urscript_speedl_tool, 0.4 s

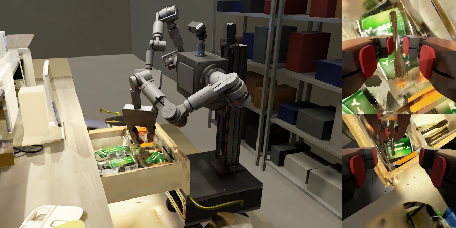R -166 668 1803, -9 90 -42, -97 0 22, 106. L -159 812 1679, 8 94 32, 95 2 -30, 32. Base. Camera 676, 0 34 94, 100 0 0

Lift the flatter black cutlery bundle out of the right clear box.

speedl(in_tool([0.000, 0.000, 0.000, 0.00, 0.00, 0.00]), a=5) # right
rq_move(1) # right
speedl(in_tool([0.001, 0.000, 0.011, 0.00, 0.01, 0.01]), a=5) # left
rq_move(142) # left
set_base([0.000, 0.000, 0.000])
